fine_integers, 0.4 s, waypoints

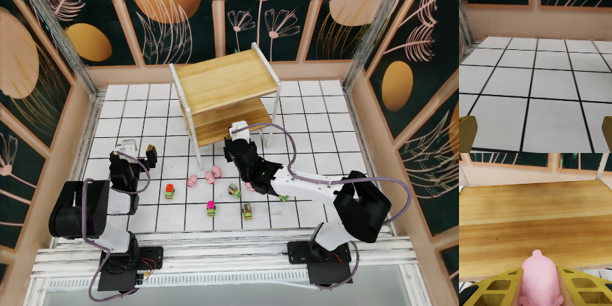R 338 -40 198, 92 20 -34, 22 -98 1, 21. L 361 312 106, 97 5 -23, 6 -100 2, 93. Camera -178 -9 967, 51 -2 -86, -3 -100 0
33799,-4011,19807,-24674,-2829,-17310,2118,36083,31207,10622,-24439,-952,-19425,9300

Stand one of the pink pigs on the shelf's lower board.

38618,-2931,18913,-24287,-3267,-17136,1454,36090,31206,10638,-24433,-951,-19431,9300
